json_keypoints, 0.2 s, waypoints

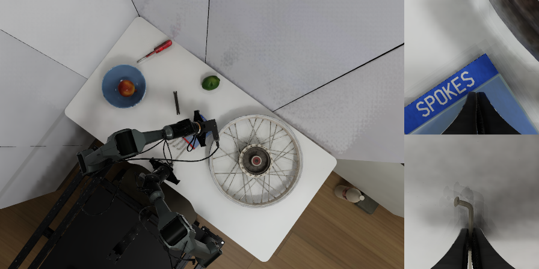R 169 39 16, 37 -4 -93, 7 100 -2, 2. L 410 9 30, 27 -24 -93, -68 -73 0, 0. Camera 319 -30 1371, 4 3 -100, 60 -80 0
{"right": {"points": [124.9, 44.0, 127.8, 168.7, 28.2, 16.7, 170.2, 49.7, 16.3]}, "left": {"points": [377.7, 38.8, 141.6, 403.1, 2.1, 29.8, 416.7, 16.8, 29.8]}}

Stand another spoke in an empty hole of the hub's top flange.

{"right": {"points": [120.7, 43.9, 132.9, 163.8, 28.1, 21.5, 165.4, 48.0, 21.1]}, "left": {"points": [374.3, 42.0, 129.1, 396.5, 8.0, 15.7, 410.1, 22.7, 15.8]}}
